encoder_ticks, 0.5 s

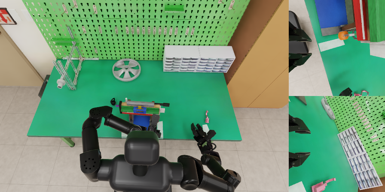R joints 20 -59 25 -89 -81 -26 12, 445 -416 77, 95 22 -21, 11 -90 -43, 47. L joints -81 19 -106 -125 139 -11 75, 315 -96 190, 38 -24 -89, -27 -95 14, 29. Camera -151 -29 1428, 54 2 -84, 4 -100 0
2280,1382,2330,1039,1129,1748,2188,47,1130,2268,842,621,3626,1920,2897,29

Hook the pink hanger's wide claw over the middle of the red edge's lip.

2268,1340,2330,1075,1205,1755,2075,41,1130,2268,842,621,3626,1920,2897,29
